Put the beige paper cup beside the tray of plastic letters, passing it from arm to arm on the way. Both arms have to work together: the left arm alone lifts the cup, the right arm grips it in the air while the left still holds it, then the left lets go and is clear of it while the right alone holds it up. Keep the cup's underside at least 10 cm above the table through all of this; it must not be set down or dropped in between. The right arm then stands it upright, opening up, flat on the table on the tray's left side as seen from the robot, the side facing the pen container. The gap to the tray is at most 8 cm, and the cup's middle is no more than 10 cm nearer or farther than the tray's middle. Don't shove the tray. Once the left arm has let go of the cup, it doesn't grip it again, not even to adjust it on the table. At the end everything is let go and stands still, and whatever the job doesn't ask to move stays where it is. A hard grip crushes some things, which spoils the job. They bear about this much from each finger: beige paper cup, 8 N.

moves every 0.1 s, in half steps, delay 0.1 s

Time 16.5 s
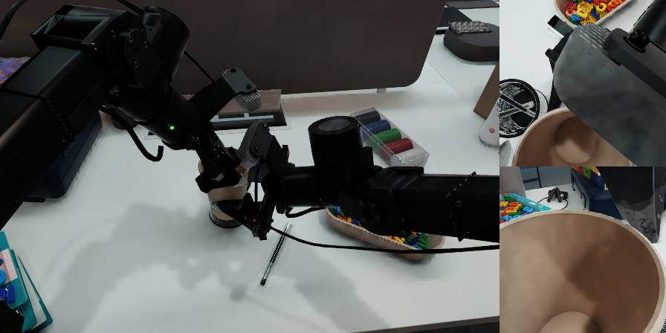C544 R488603348407528522523500597061 L495591350554581522542497409083

L499502494
L499502494
L499502496
L483482489
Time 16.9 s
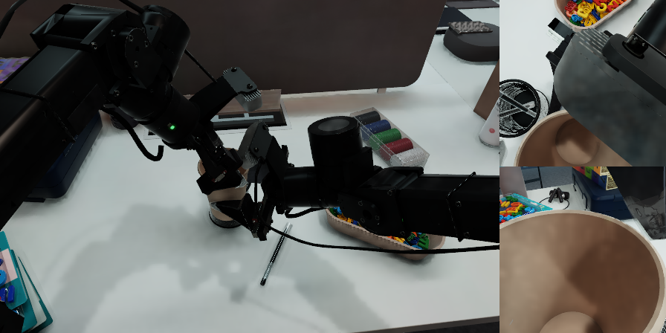C544 R488603348407528522523500597061 L495590349554581522542497409087

L470462483498498500500
R512500502502506500500 L458454473500494498500
R524500504502510500500 L453454464501490496500
R524500502500508500500 L465460468501492496500
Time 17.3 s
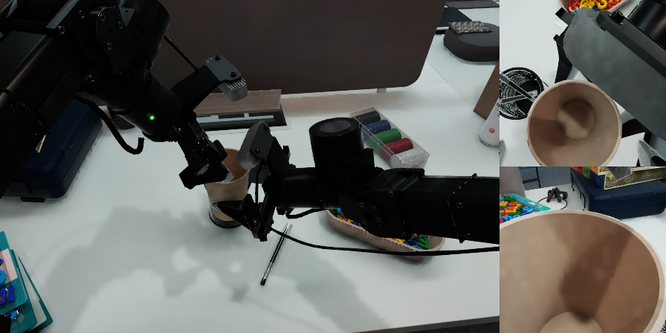C544 R490604348407528525526500597061 L487582345553581525545498411087

R542496501500514500500 L465472464499488494500
R565500498500522500500 L460480457499482494500
R564498502502524500500 L463476464501482492500
R565504500502524500500 L472482473503484492500
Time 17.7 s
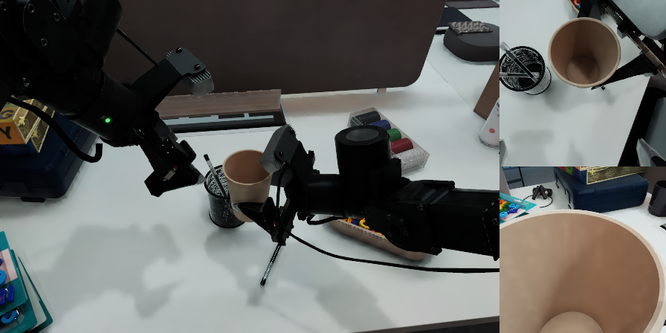C544 R500603348411528535536499593061 L480577337552580531553498415087

R571512499500526500500 L474496476503484494500
R569512499500526500500 L477496478503484494500
R563524500500526500500 L484494487503488496500
R561538500500528500500 L489498494502490498500
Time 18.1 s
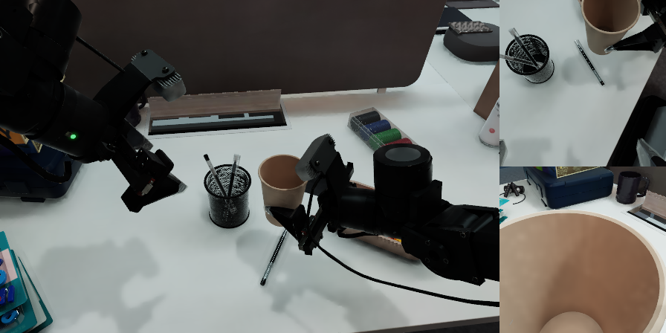C544 R513606347418528549551499586061 L475575332551578536561497420087

R557544499500526500500 L490502496500492498500
R542548501502522502500 L494500501
R532558501504518503500 L497500504
R528562500502518500500 L499502504
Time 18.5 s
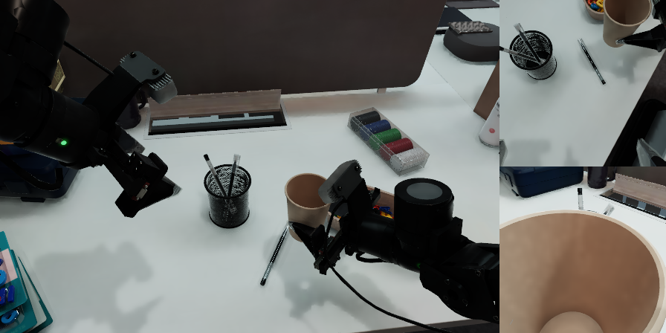C544 R522617347425529560563499578061 L474576331550578538563497422087

R520564501502514500500 L499500504
R512558504504510503500 L499500506
R506550501504508503500 L499500504
R504530501504506503500 L501500504
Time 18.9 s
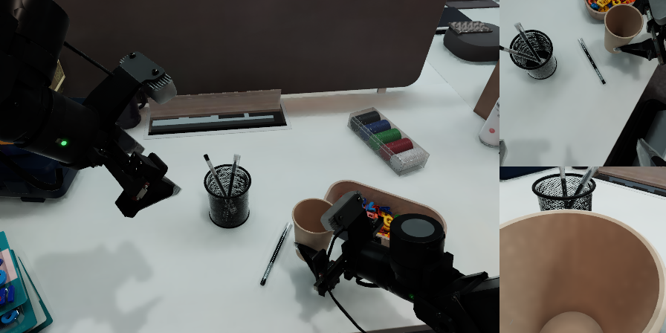C544 R525630347430529566568499573061 L474576331550577538563497423087

R502524500
R502526500
R502526498
R502518498
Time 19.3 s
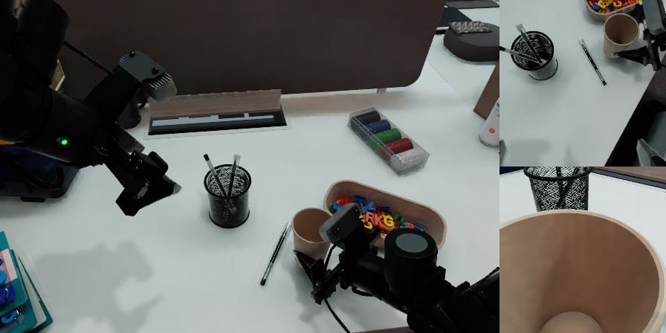C544 R525635347431528566569499572061 L474576332550577538563497423087

R502516498
R504514499
R504516499
R502516498
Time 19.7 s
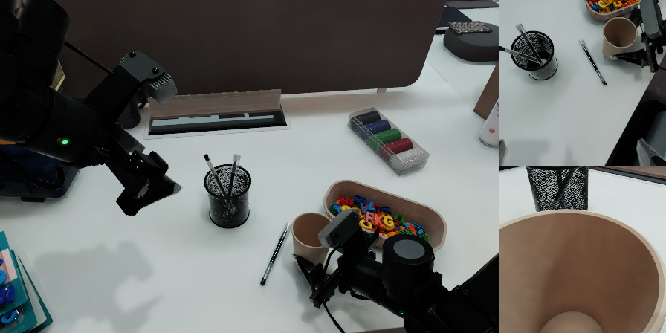C544 R525638347431527567569499572061 L474576332550577538563497423087

R502516498
R502510498
R503504496
R501502496
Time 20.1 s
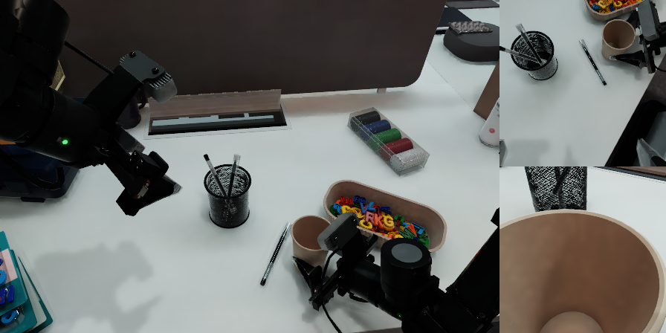C544 R525640347431527567569499572061 L474576332550577538563497423087

R503504496
R503502496
R501502496
R501502496
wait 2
R500502498500502500526
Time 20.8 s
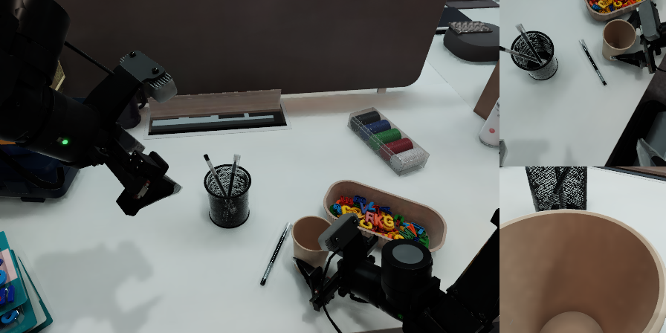C544 R525640347431527567569499572061 L474576332550577538563497423087

R500502498500502500526
R502500502500502500515
hold
hold
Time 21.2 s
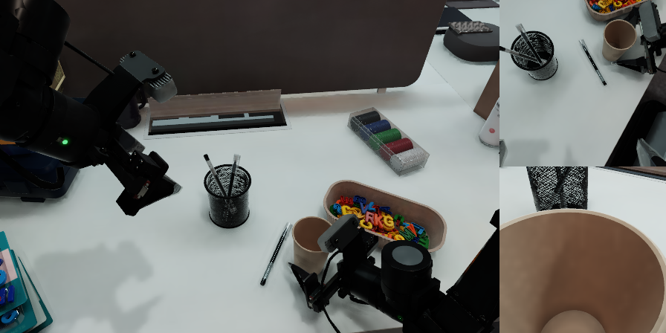C544 R525640347431527567570499572087 L474576332550577538563497423087

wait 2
R517494484
R531486469
R539474456
R542468452
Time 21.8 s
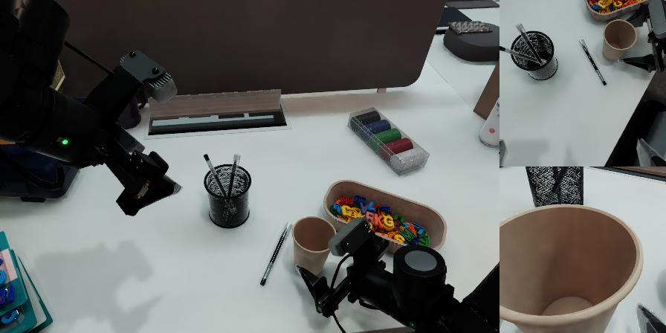C544 R530638343432527568571499571087 L474576332550577538563497423087

R545470448
R528486462
R533470457497496495500
R549444445
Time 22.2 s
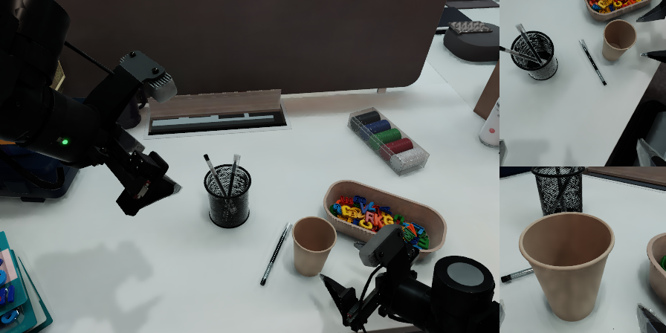C544 R537630335432525569571499570087 L474576332550577538563497423087

R543456448495496495500
R525486459487494492500
R510498477489496494500
R500502490494496497500
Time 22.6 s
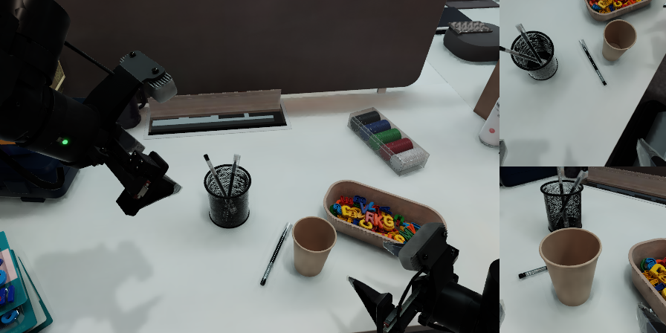C544 R545620328432525569571499570087 L474576332550577538563497423087

R497506495
R496498497
R496496497
R498496498
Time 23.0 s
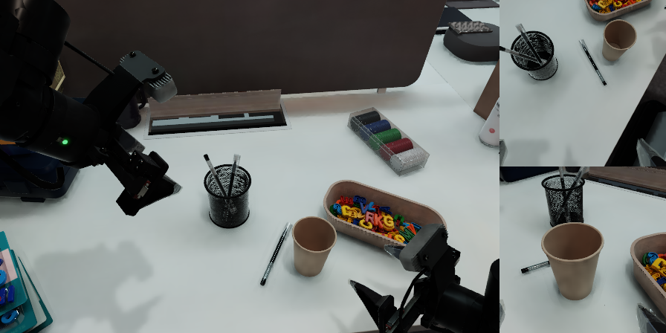C544 R545621327432528568571500571087 L474576332550577538563497423087

hold
hold
hold
hold
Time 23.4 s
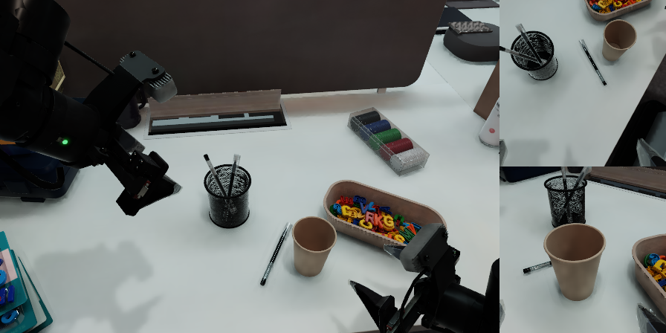C544 R545620327431527567570499572087 L474576332550577538563497423087

hold
hold
hold
hold
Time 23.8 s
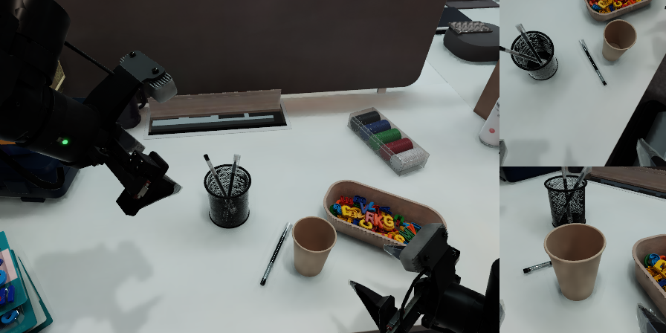C544 R545620327431527567570499572087 L474576332550577538563497423087

hold
hold
hold
hold
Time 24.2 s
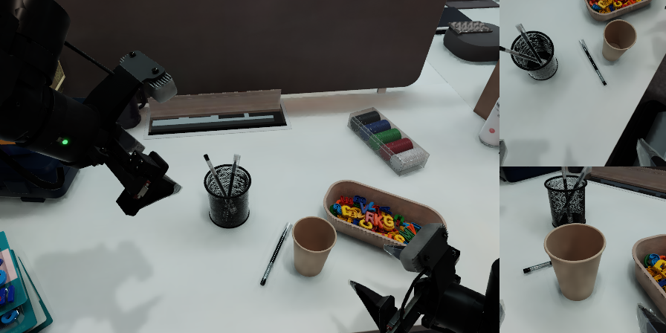C544 R545620327431527567570499572087 L474576332550577538563497423087

hold
hold
hold
hold
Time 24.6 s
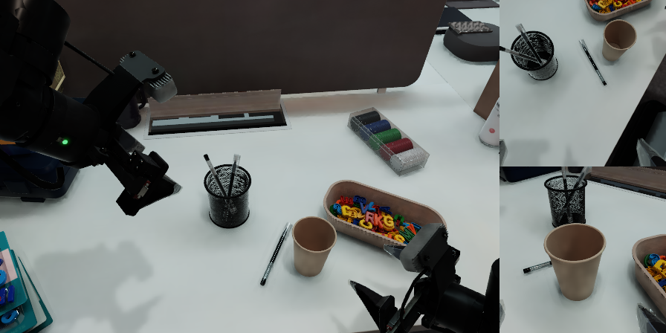C544 R545620327431527567570499572087 L474576332550577538563497423087

done
